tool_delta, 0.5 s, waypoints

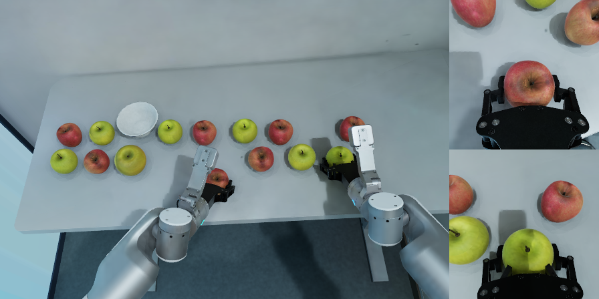R 208 845 461, -10 57 81, 99 0 13, 63. L -91 842 415, 23 64 73, 95 0 -30, 57. Camera 874, -7 85 51, 100 8 0

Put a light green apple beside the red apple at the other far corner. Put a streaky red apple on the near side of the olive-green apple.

R521500485499500500459 L510500490500500501459
